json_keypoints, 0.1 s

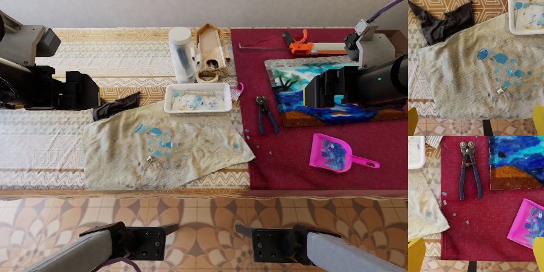R 298 -260 274, 44 3 -90, 2 -100 -2, 85. L 274 281 304, 46 2 -89, 2 -100 -2, 93. Camera 69 8 552, 45 1 -89, 1 -100 -1
{"right": {"points": [245.1, -264.0, 382.0, 296.9, -207.7, 275.6, 299.2, -313.1, 273.2]}, "left": {"points": [218.9, 278.6, 410.7, 275.4, 224.7, 303.5, 273.6, 337.7, 305.3]}}

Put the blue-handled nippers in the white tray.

{"right": {"points": [299.7, -252.5, 336.0, 354.1, -202.1, 229.9, 356.3, -299.1, 229.4]}}
